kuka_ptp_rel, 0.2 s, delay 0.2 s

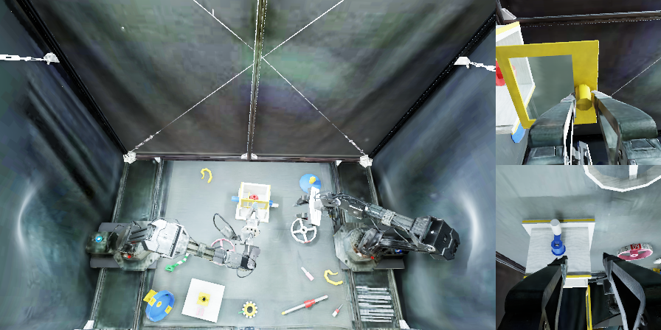R joints -37 -25 53 30 34 128, 126 -190 131, 7 56 -83, -99 10 -2, 35. L joints -12 32 -1 86 95 148, 115 -15 217, 99 -10 1, -1 0 100, 15. Camera -230 48 1236, 46 -3 -89, 0 -100 3

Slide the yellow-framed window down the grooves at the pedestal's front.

R: GRIP(36.2)
L: PTP_REL {A1 -0.11, A2 0.18, A3 -0.05, A4 -0.06, A5 0.10, A6 -0.10}
L: GRIP(0.0)
